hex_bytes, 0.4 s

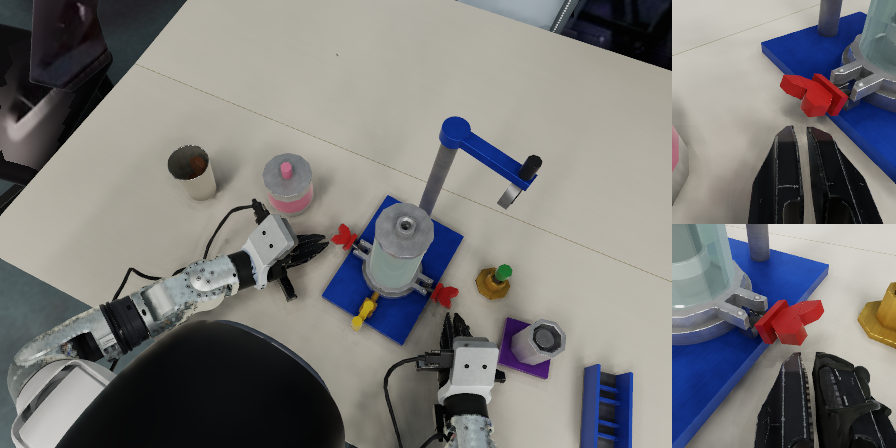R 158 664 148, 2 29 96, 100 1 -3, 7. L -24 667 263, 85 29 45, 47 0 -88, 6. Camera 697, 0 92 40, 100 0 0

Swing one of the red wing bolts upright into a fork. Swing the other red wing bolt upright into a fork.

8387F985E7FD7F7800EB183C7FE85A800800800EFC
